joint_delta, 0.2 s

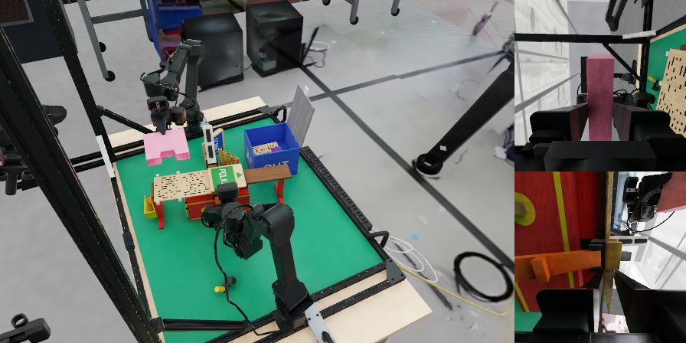R joints 15 107 27 80 28 -91, -30 -34 147, 22 97 0, -1 0 100, 15. L joints -42 64 38 23 -35 -93, -172 129 297, -14 -99 -4, -1 4 -100, 28. Camera -272 -810 1052, 29 64 -71, 91 -41 0

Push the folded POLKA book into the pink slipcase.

R502503501503502500485 L500500500500500500472
